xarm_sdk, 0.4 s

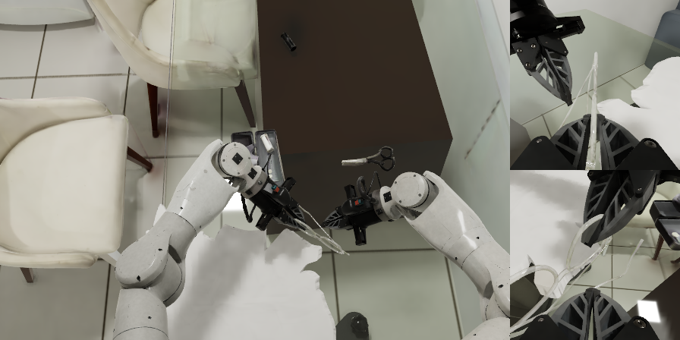R 414 -153 43, -7 74 -67, 100 9 -1, 0. L 412 -86 65, -47 -67 -57, -82 57 1, 5. Camera 72 13 1181, 40 1 -92, -3 -100 -2
right.set_servo_cartesian([413.6, -152.9, 42.7, -179.4, -48.2, 94.6])
right.set_gripper_position(0)
left.set_servo_cartesian([411.8, -85.7, 65.4, 179.2, -55.0, -124.3])
left.set_gripper_position(50)

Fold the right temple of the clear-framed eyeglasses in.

right.set_servo_cartesian([410.7, -152.0, 44.7, -179.1, -48.0, 94.6])
left.set_servo_cartesian([411.7, -85.7, 65.4, 179.4, -54.9, -124.4])
left.set_gripper_position(0)
